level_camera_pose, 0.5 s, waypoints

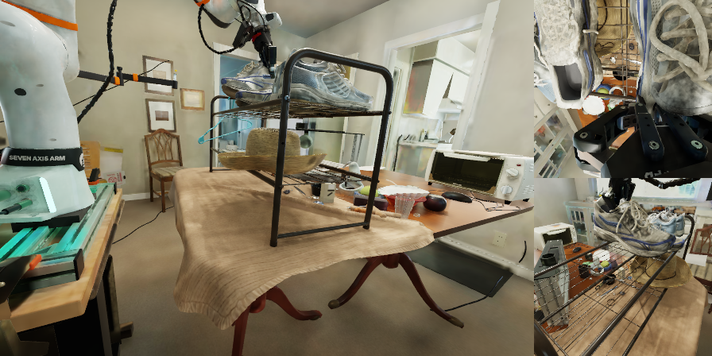R 6 -197 915, 32 94 -12, -37 24 90, 11. Camera 262, 1 23 97, 100 -6 0
R502451479532594488463524590011

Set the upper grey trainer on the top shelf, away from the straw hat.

R502458491522597488460520590000
